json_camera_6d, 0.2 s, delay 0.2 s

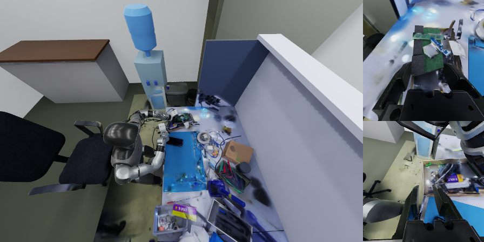R -164 80 938, -24 -28 93, 95 -25 17, 27. L -27 -21 1010, 75 10 65, 33 79 -51, 61. Camera 892, 0 -53 -85
{"right": {"position": [-0.164, 0.080, 0.938], "rotation": [-0.186, -0.927, -0.325, 0.952, -0.252, 0.172], "gripper": 0.027}, "left": {"position": [-0.027, -0.021, 1.010], "rotation": [0.568, -0.600, -0.564, 0.332, 0.794, -0.509], "gripper": 0.061}}

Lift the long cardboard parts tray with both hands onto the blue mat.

{"right": {"position": [-0.173, 0.076, 0.965], "rotation": [-0.179, -0.930, -0.321, 0.955, -0.243, 0.170], "gripper": 0.026}, "left": {"position": [-0.027, -0.023, 1.009], "rotation": [0.560, -0.604, -0.567, 0.336, 0.792, -0.510], "gripper": 0.020}}
